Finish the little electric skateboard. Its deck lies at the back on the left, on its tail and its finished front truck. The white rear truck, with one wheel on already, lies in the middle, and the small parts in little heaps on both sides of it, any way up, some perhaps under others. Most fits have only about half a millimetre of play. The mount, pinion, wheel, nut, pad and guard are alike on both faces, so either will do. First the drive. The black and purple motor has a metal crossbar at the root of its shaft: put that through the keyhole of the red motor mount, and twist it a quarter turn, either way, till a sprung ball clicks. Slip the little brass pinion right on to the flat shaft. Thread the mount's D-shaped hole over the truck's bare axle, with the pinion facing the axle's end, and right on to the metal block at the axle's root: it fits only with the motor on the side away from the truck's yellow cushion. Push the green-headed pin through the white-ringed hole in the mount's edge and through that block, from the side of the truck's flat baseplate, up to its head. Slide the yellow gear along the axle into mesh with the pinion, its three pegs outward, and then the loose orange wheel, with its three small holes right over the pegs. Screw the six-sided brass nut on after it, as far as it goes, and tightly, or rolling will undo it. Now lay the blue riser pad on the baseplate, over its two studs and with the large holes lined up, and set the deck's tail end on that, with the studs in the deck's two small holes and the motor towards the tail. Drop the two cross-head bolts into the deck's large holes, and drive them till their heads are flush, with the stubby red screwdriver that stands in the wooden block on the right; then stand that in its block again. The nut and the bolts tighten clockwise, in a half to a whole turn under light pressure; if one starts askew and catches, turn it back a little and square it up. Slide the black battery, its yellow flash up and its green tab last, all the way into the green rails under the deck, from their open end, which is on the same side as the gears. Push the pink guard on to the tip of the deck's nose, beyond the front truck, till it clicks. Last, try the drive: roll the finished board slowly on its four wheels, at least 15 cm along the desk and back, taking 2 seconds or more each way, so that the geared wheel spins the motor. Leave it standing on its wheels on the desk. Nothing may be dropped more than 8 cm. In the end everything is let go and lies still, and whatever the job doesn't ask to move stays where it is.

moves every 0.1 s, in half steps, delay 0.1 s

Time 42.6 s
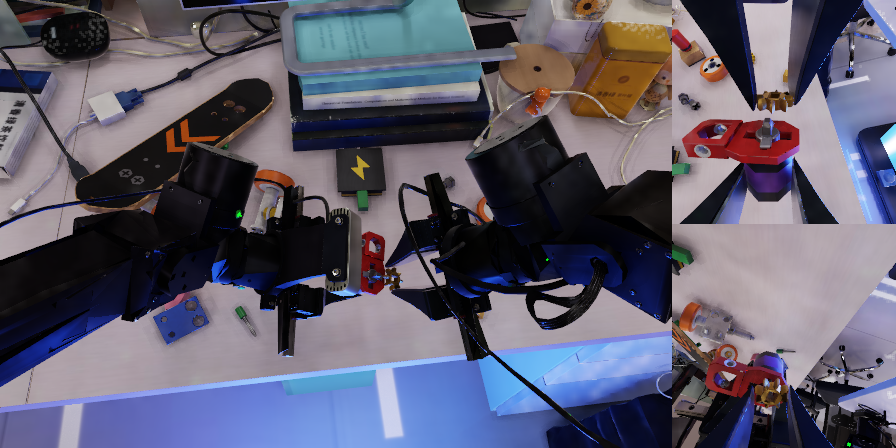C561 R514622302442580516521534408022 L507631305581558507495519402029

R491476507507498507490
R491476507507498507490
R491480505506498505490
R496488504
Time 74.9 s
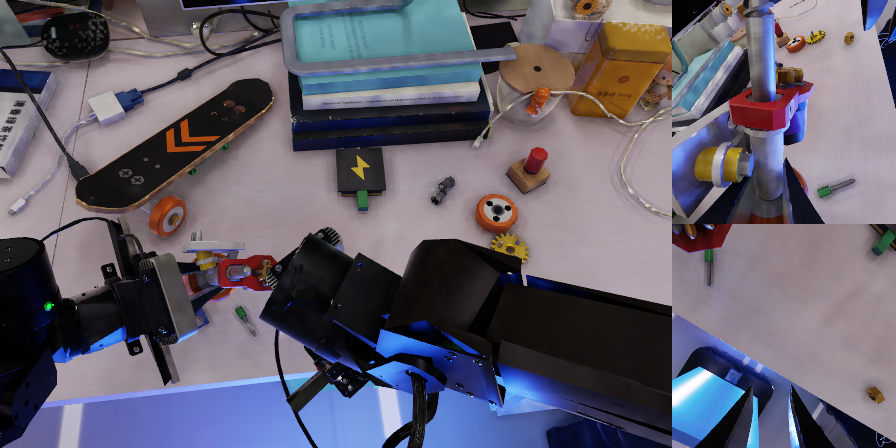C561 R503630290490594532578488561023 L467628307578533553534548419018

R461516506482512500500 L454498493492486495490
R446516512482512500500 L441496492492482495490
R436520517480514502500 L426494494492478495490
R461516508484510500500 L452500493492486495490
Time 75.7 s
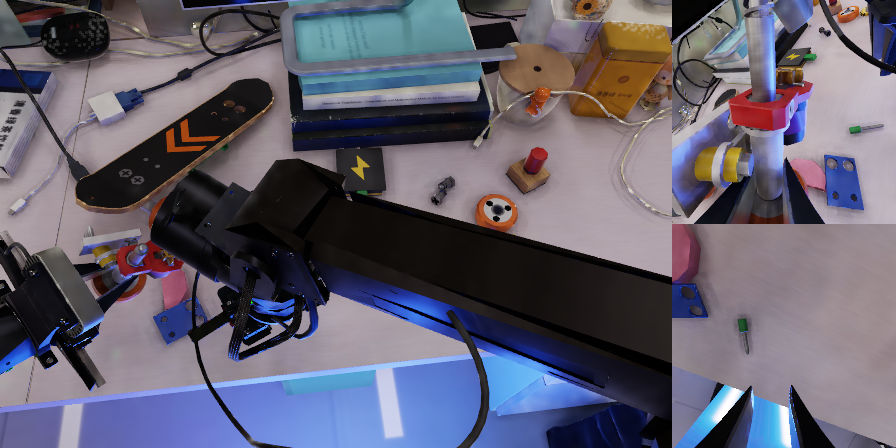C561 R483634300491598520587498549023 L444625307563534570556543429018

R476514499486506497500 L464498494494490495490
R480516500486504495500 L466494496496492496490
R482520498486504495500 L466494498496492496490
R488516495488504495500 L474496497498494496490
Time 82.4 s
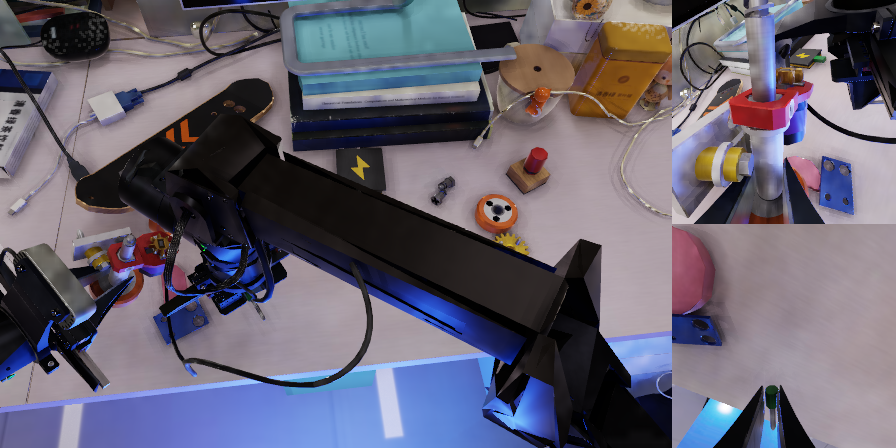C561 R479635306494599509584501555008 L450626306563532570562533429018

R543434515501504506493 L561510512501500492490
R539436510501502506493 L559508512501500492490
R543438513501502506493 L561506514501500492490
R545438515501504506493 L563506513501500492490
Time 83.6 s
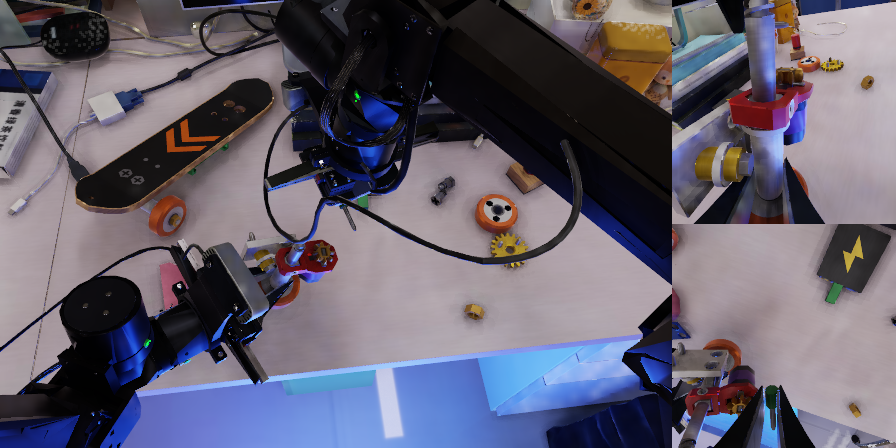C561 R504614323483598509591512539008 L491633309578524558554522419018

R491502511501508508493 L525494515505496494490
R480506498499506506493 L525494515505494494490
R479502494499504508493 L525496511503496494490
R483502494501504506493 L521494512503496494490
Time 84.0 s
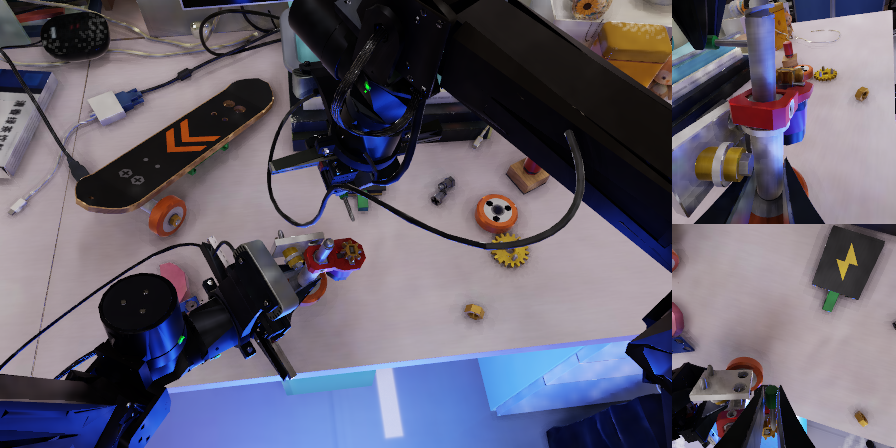C561 R502616324480598509592515535008 L497634309580522556553520418018

R486502497501504506493 L515494514504494496490
R486494499503504506493 L511494511504494496490
R488494499503502506493 L509494511504494496490
R488496497 L509492511502494496490
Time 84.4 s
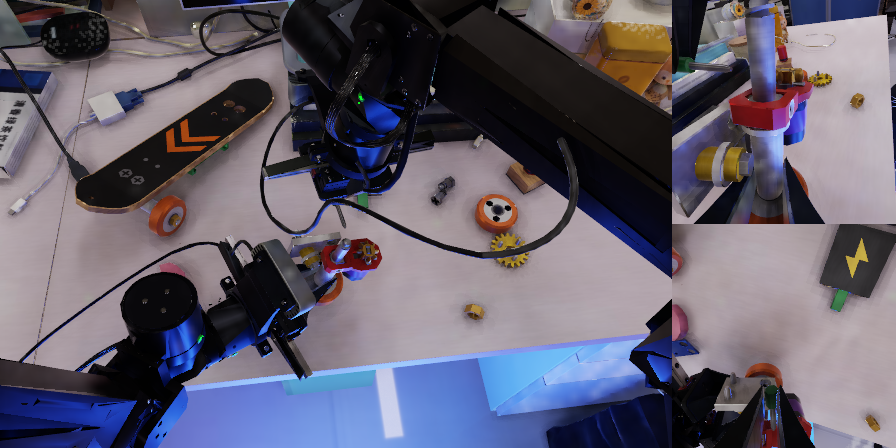C561 R501618323479597510593516533008 L501635310581521555552520417018

R488496497502502504493 L509492511502494496490
R488494499 L507494511502494496490
R490494499 L501494510504492498490
R492494499 L495492510504492498490
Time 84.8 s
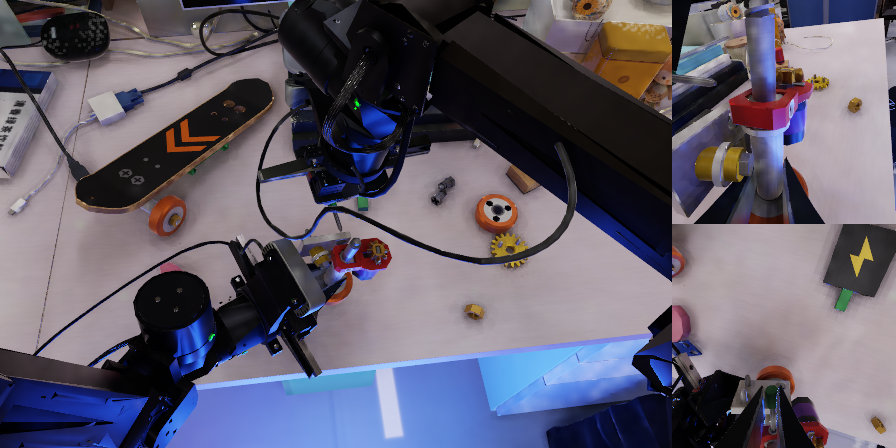C561 R500618323479597510593517533008 L503635310581521555551519416018

R494494501 L493490509504492498490
R494494501 L493490509504492498490
R494494501 L493490509504492498490
R496496502 L493490509504492498490
R496496500 L495492506502494498490
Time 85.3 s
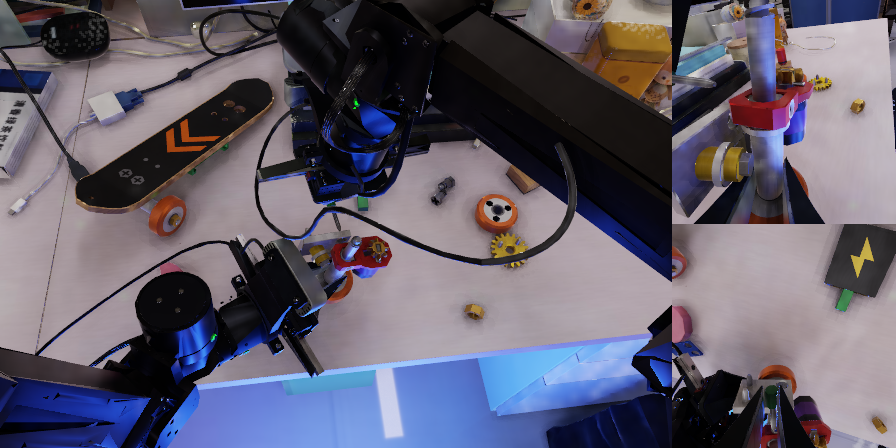C561 R500617323478597510593517532008 L502635311580520557553520418018

R496496500 L498494504
L500496502
hold
hold
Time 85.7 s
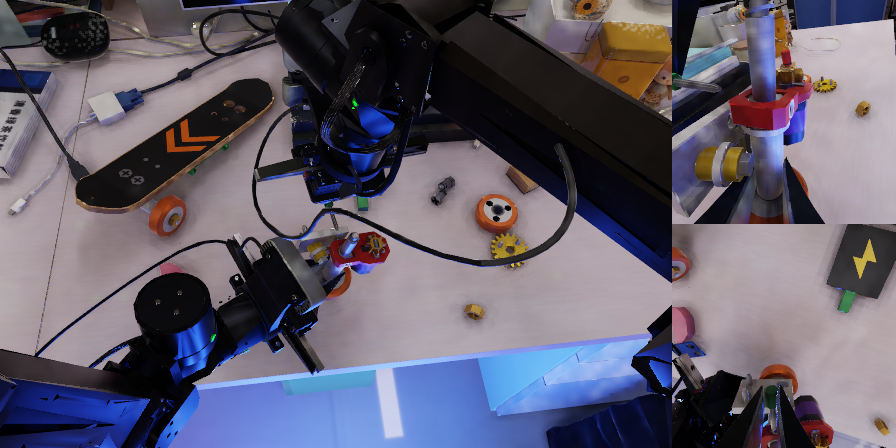C561 R499617323478597511593518532008 L502634311579519558555520419018

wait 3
R502504496500504500493
R505510494
R505514492500506500493
R502512496
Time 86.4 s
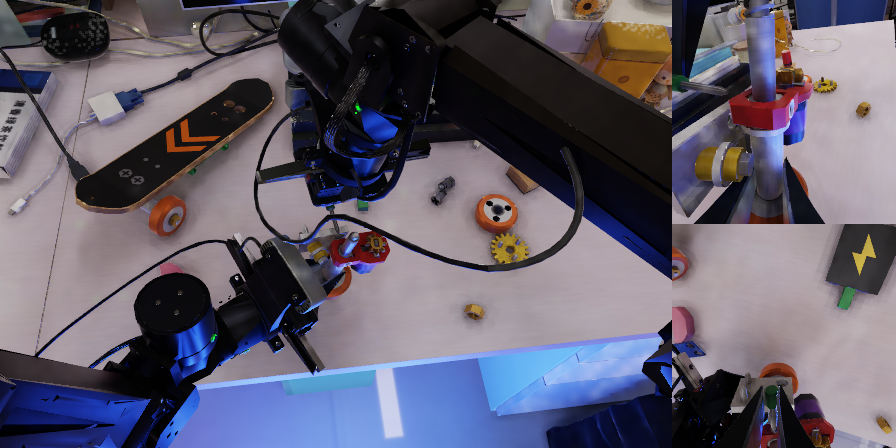C561 R500618321478597511594518530008 L502634311579519558555520419018

R500506500
hold
hold
hold
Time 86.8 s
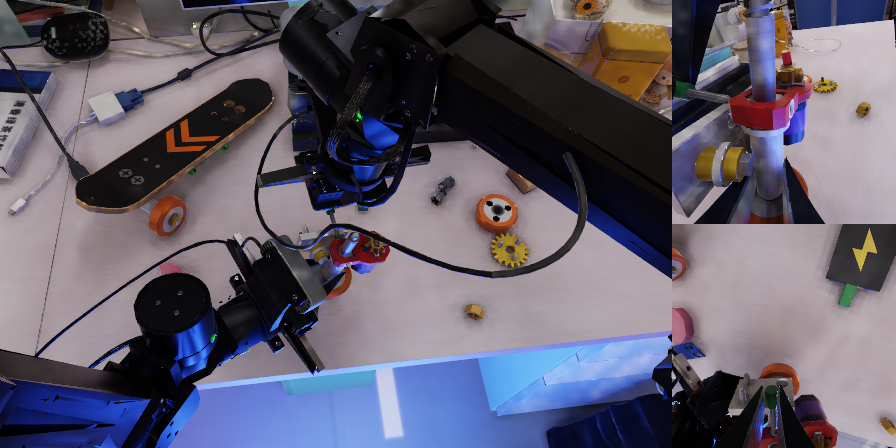C561 R500619321477597511594519529008 L502634311579519558555520419018

hold
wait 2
R502502498496498498493
R502502498490496497493
R502504498490498497493
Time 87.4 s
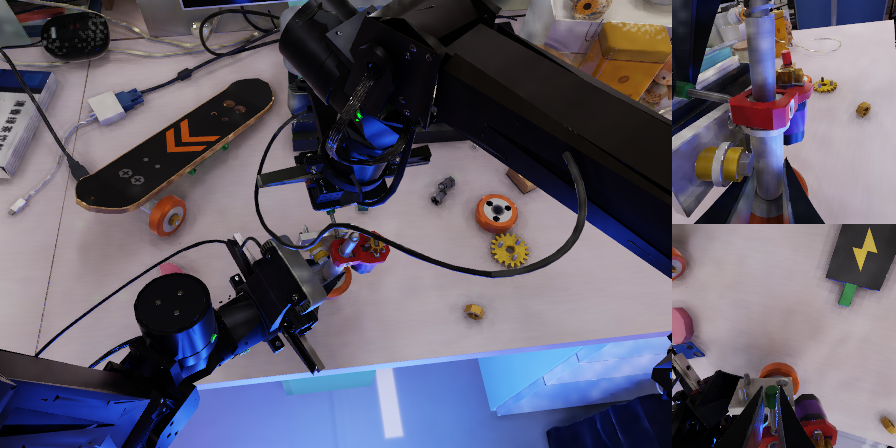C561 R500618321478597510594518530008 L502634311579519558555520419018

R504508496492498497493
R502504498
hold
R500506498
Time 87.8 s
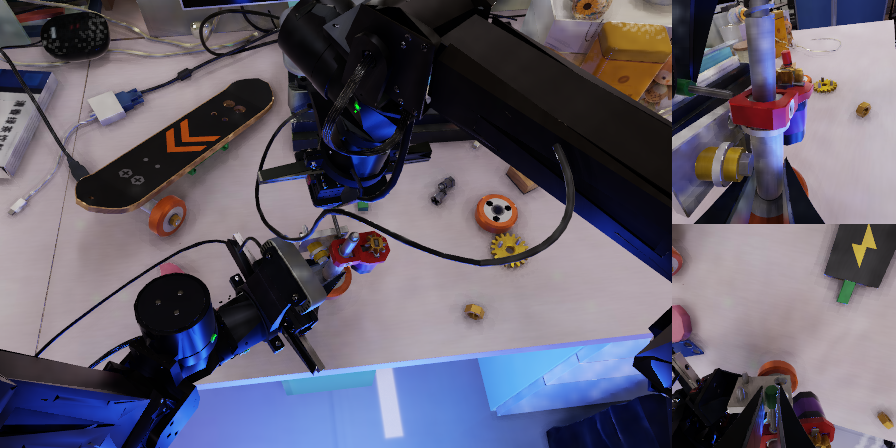C561 R500618322479597508594518529008 L502634311579519558555520419018

R500506498
R500504498
hold
hold
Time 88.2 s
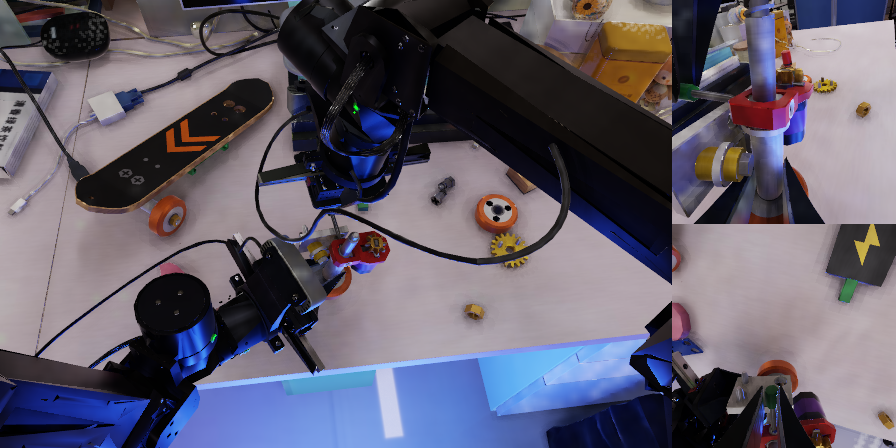C561 R500619321479598507594518530008 L502634311579519558555520419018

hold
R500502500
R502502500
hold
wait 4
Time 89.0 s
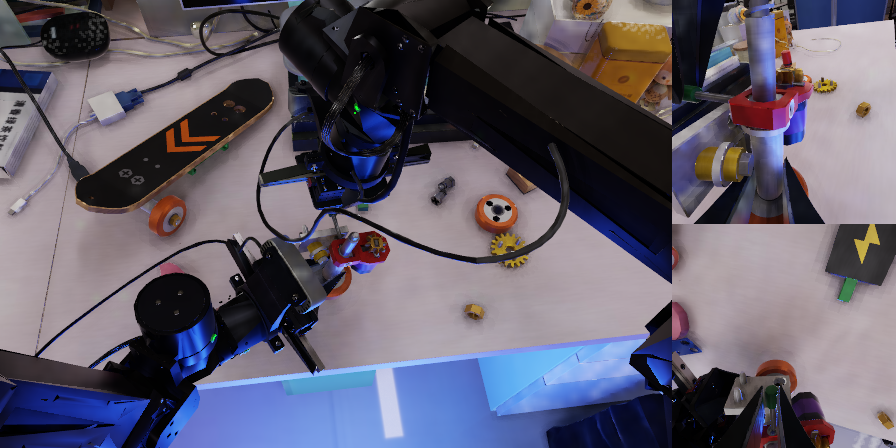C561 R500620321479598506594518530008 L502634311579519558555520419018

R500500496
R503500492
R501496492
R499492494
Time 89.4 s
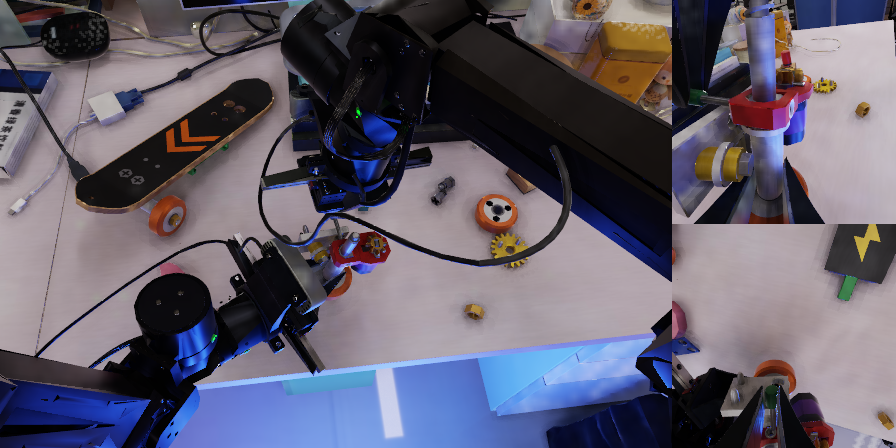C561 R501620321479598507594518530008 L502634311579519558555520419018

R499496494
R499500494
R501500494
R503502494
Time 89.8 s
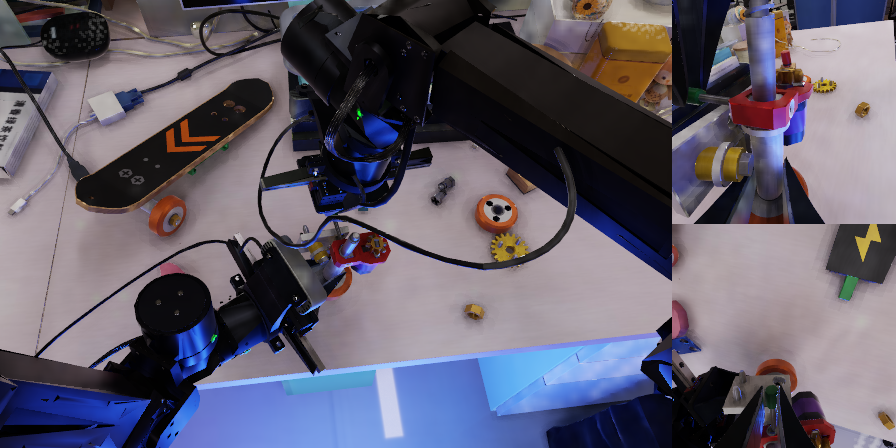C561 R501620320479597507594518530008 L502634311579519558555520419018

R503500492
R505498492
R506500485
R508502477
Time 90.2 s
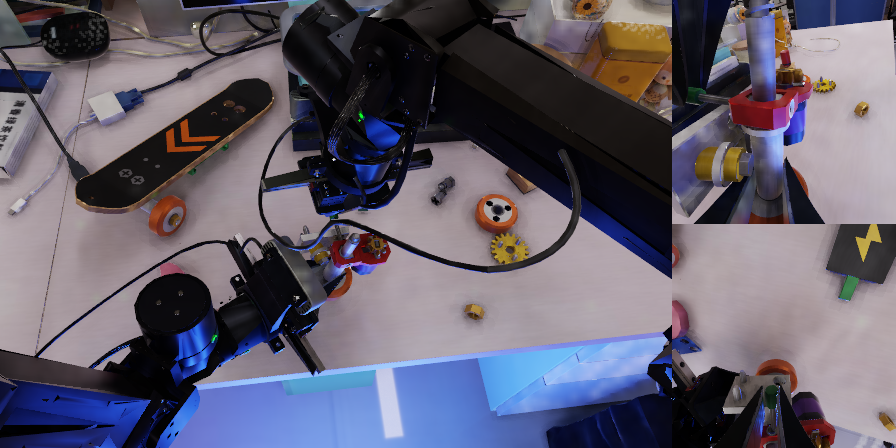C561 R501620320478597508593519530008 L503634311580519557554519418018

R507502473
R507504473 L496500504
R506504481
R506502485
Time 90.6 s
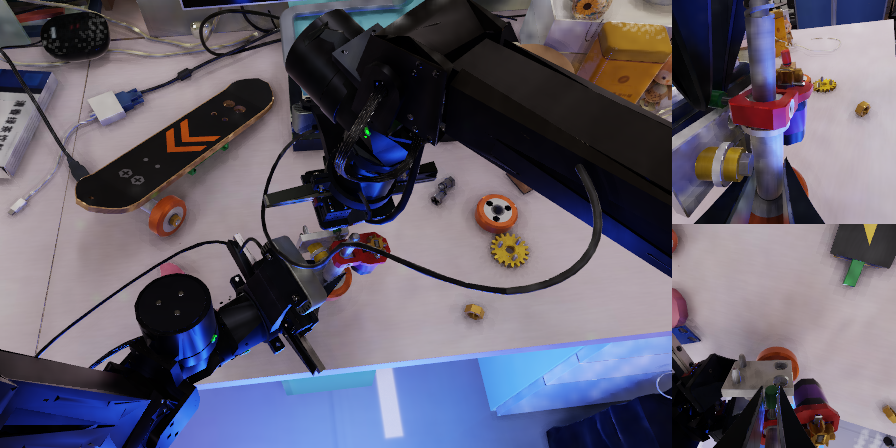C561 R502620316478597506593519531008 L502634311579519558555520419018

R506502485
R506502483
R505502488
R505500494
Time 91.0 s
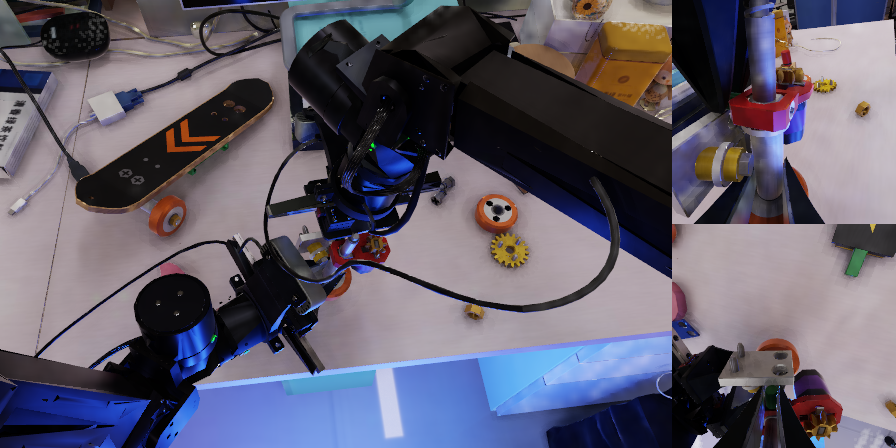C561 R502621314478597507593519530008 L502634311579519558555520419018

R503502494
R503502494
R505500494
R505500494
R503502494
R502502496
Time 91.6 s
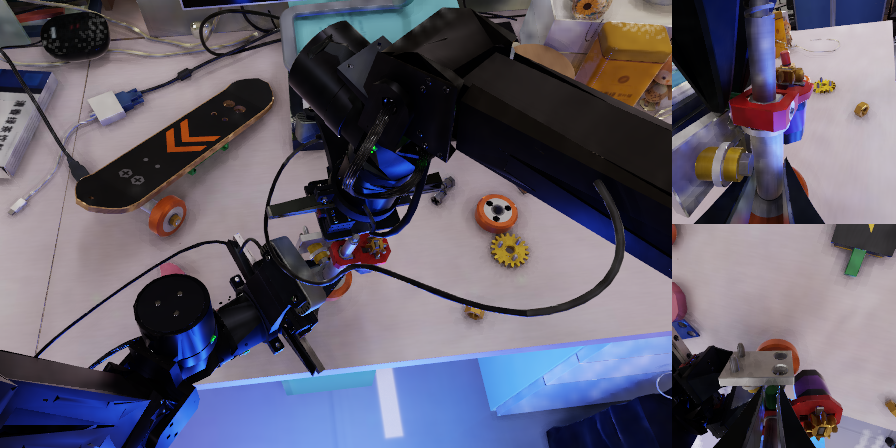C561 R502620314478597507593519530008 L502634311580519558554520418018

R502502496
R502502496
hold
hold
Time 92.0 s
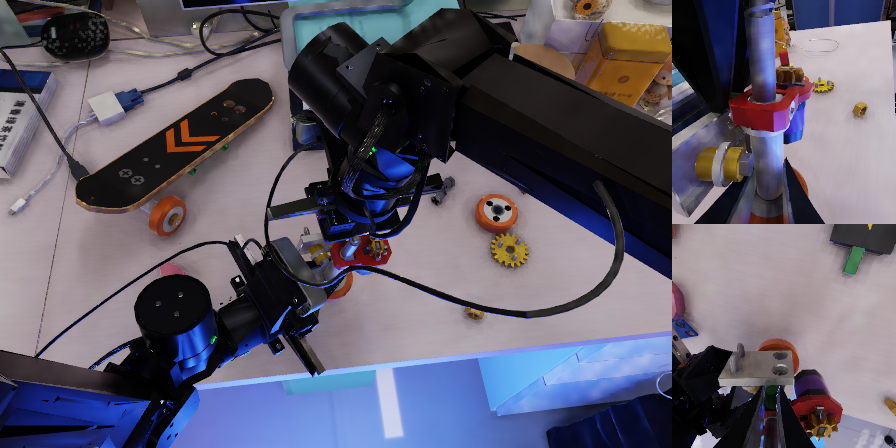C561 R502621313479597507594519530008 L503634311580519557554520418018

hold
R502500498500500500514
R502500500500500500508
R500500500500500500505
R496498502
hold
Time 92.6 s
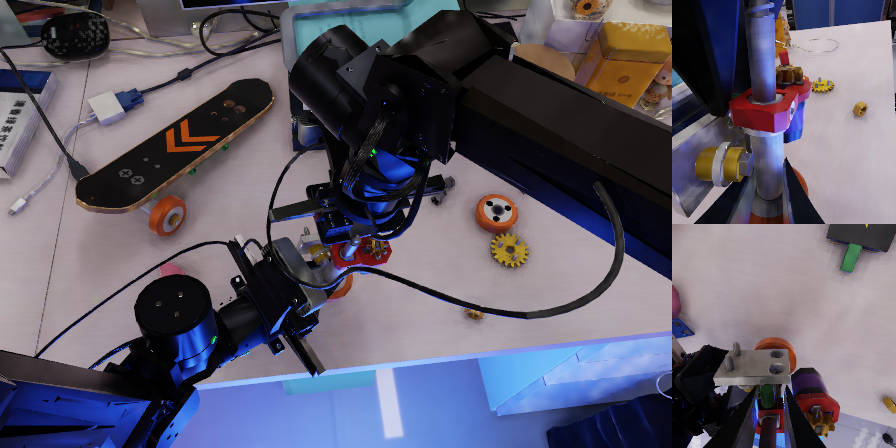C561 R503621313480598507594517530016 L503634311580519557554520418018

hold
R518474502500504500540
R538448502498510498540
R562464506496518496533
R575494518497526492514 L504500496
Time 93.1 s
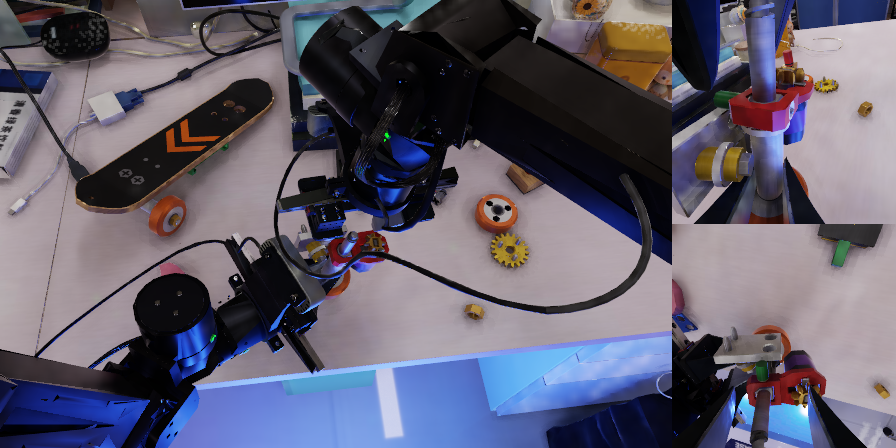C561 R508615312480598506595518525058 L501634312578519559556520420018

R572514522497526492505 L507500493
R580514526499528488500 L505500494
R597510538504532482500
R610510546507534475500 L496498504
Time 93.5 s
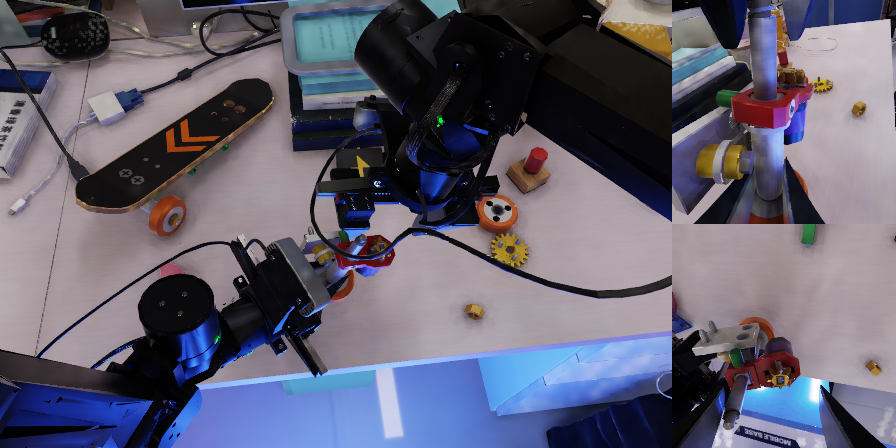C561 R514616311476597498596524512064 L504634311580519557553520418018

R629510554510538467500 L492500503
R643510557510540461500 L488504503
R593502530502530480500 L496502502
R565512517499524492500 L503502494
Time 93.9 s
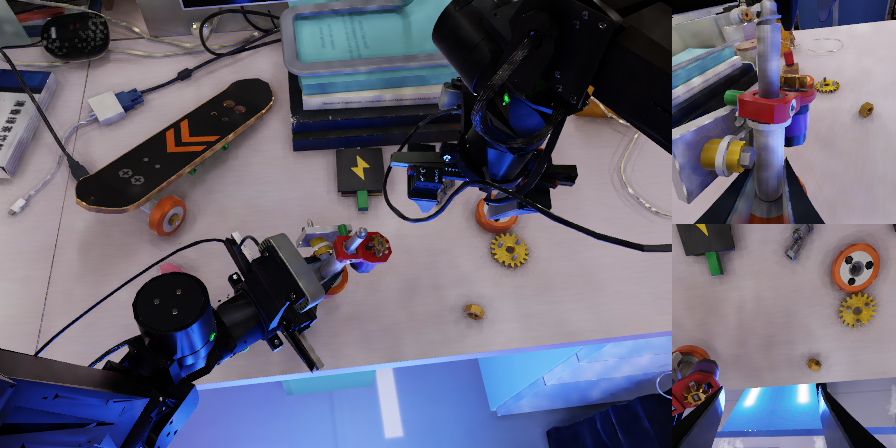C561 R535617318492600503599508490064 L502634312579519559555520419018

R570524519497524490500 L502500496
R570528523499524490500
R560542522501522492500
R550554519501518492500
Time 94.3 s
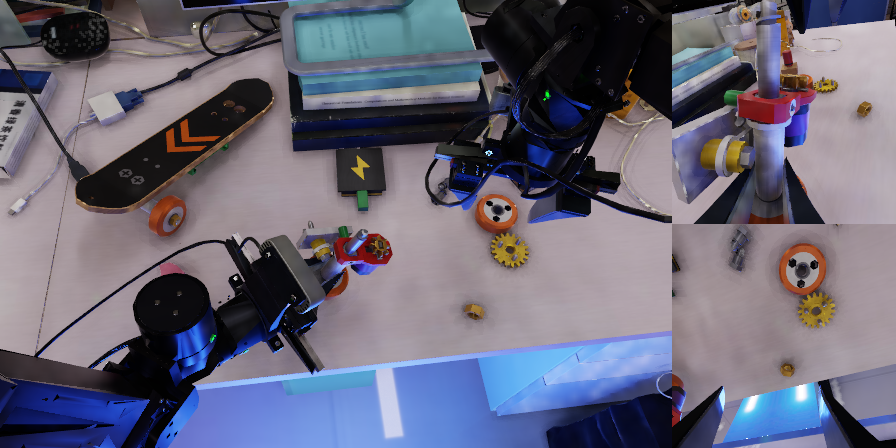C561 R547623320497600499597503475064 L502634311579519558555520419018

R544552521503516492500
R530536519505510494500
R524534517505508494500
R521534514505508494500
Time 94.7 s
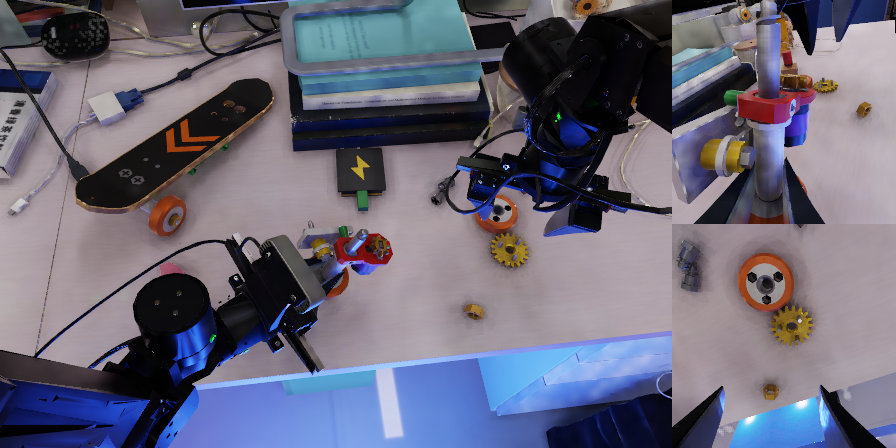C561 R553631321499600499595500469064 L502634311579519558555520419018

R521532514503506494500
R518528516502506496500
R517524514504504496500
R513520511504504496500
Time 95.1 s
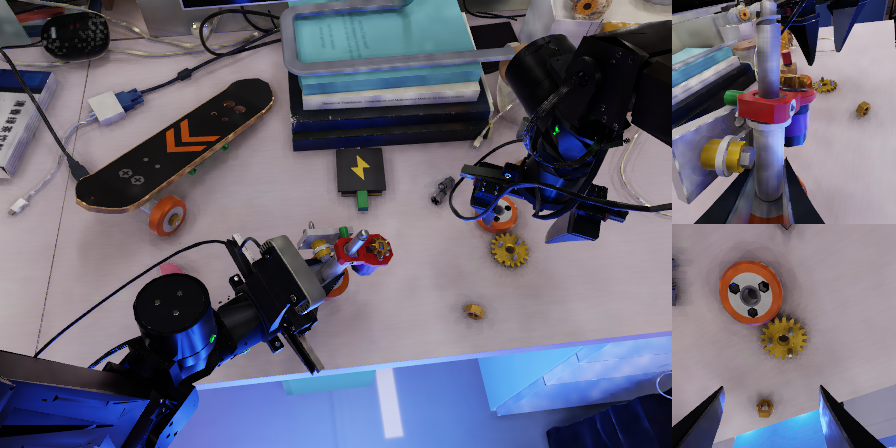C561 R555636322500600498594499466064 L502634311579519558555520419018

R513516511504504496500
R513516511502504496500
R515518512503504494500
R513516509503502494500
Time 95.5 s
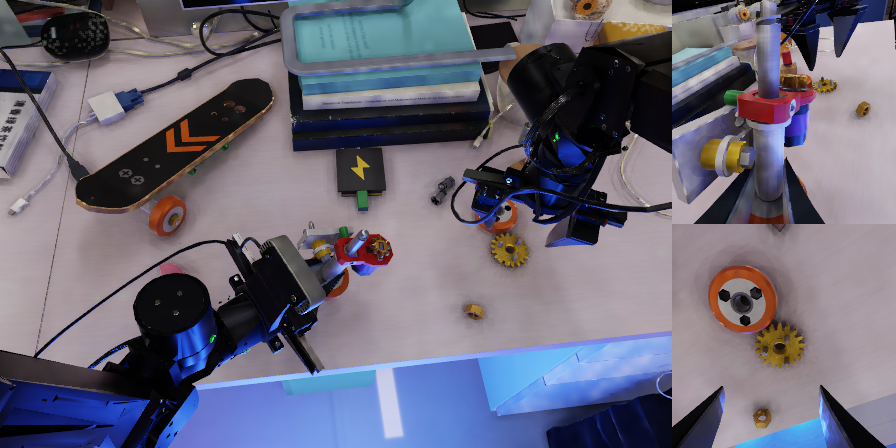C561 R556638322500600498593499464064 L502634311579519558555520419018

R511510509
R509506509
R509504509
R509504509
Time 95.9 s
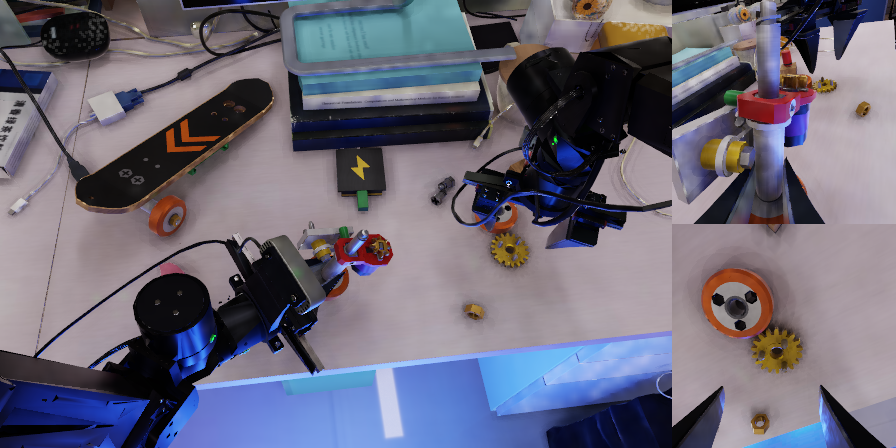C561 R556639322501600498593499464064 L502634311579519558555520419018

R509504509
R506502505
R502502502
hold
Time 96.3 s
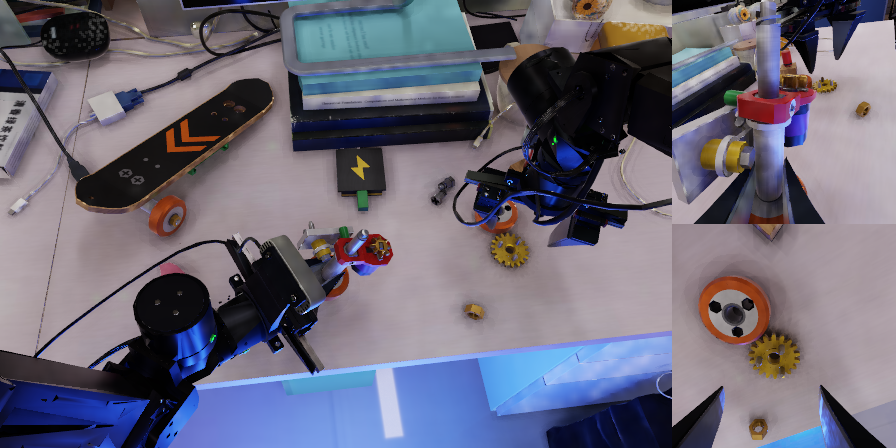C561 R557639323502600499593498464064 L502634311579519558555520419018

hold
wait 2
R502520500
R502534500
R500538502498502500500
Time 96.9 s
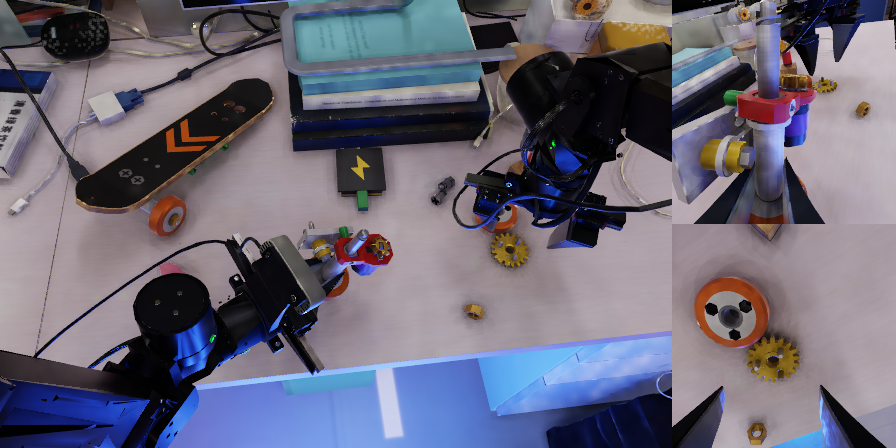C561 R557643323503600499593497464064 L502634311579519558555520419018

R500520504
R500516502
R500516502
R500520502
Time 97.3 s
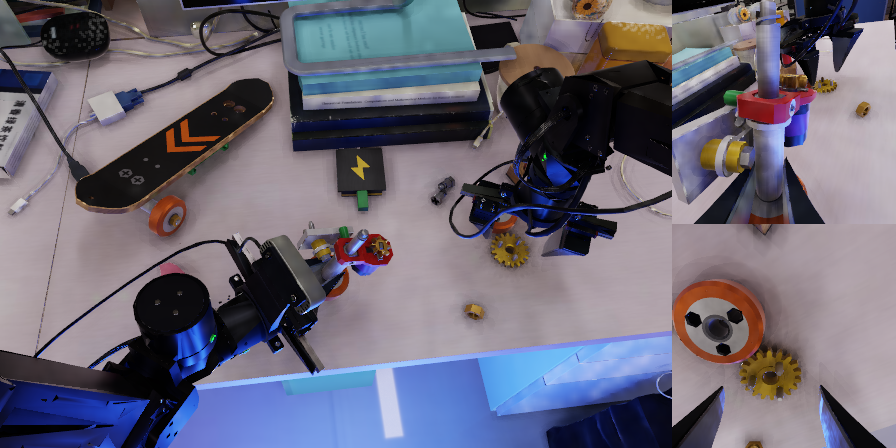C561 R557647323503600498593497463064 L502634311579519558555520419018

R500518500
R500516500
R498508502
R498510502
